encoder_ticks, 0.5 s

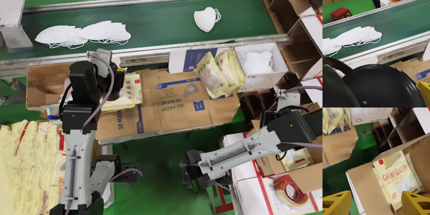R joints -70 63 90 -88 -23 -57, 131 -367 333, 53 -29 -79, -18 -96 23, 52. L joints 0 53 70 -43 4 11, 294 189 361, 89 -6 -44, -13 -98 -14, 83. Camera -117 -5 967, 41 1 -91, 2 -100 0
1255,2764,3075,1051,1785,1401,52,2051,2652,2842,1554,2090,2169,83

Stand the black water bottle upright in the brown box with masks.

1255,2764,3075,1051,1785,1401,52,2255,2717,2926,1566,2180,2219,42
